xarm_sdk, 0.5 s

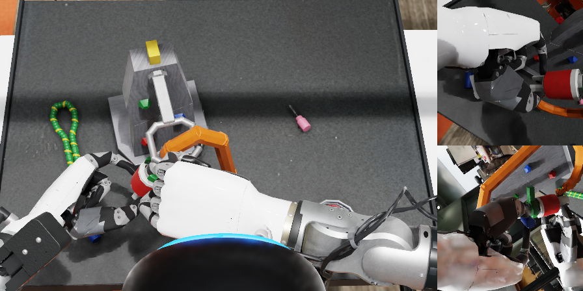R 252 50 200, 59 39 -71, -19 92 35, 14, tips 5 87 180, -5 118 177, -14 82 116, -32 84 115, -51 89 116. L 278 90 128, 18 -92 -33, -98 -21 3, 29, tips -3 -80 182, -12 -125 180, -21 -81 116, -38 -83 114, -56 -87 113. Camera 2 17 861, 42 -3 -91, -1 -100 3
right.set_servo_cartesian([252.1, 49.7, 200.4, 153.7, 38.1, 174.8])
right.set_gripper_position(121)
right.move_thumb(5.1, 86.8, 180.0)
right.move_index(-5.3, 117.8, 177.4)
right.move_middle(-14.5, 81.6, 116.0)
right.move_ring(-32.0, 83.7, 115.0)
right.move_little(-50.6, 88.6, 116.1)
left.set_servo_cartesian([277.9, 90.3, 127.7, 175.0, -70.4, -73.5])
left.set_gripper_position(257)
left.move_thumb(-2.8, -80.3, 181.8)
left.move_index(-12.1, -125.1, 179.7)
left.move_middle(-20.9, -81.1, 115.9)
left.move_ring(-37.7, -82.6, 113.7)
left.move_little(-55.7, -87.2, 112.7)

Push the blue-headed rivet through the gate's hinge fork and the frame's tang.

right.set_servo_cartesian([258.4, 50.8, 199.6, 155.5, 38.8, 176.0])
right.set_gripper_position(0)
right.move_thumb(5.1, 86.4, 180.2)
right.move_index(-5.3, 117.6, 177.3)
right.move_middle(-14.4, 81.7, 115.7)
left.set_servo_cartesian([277.8, 90.2, 127.9, 175.0, -70.4, -73.5])
left.set_gripper_position(0)
left.move_thumb(-2.8, -80.0, 181.9)
left.move_index(-12.1, -124.4, 179.5)
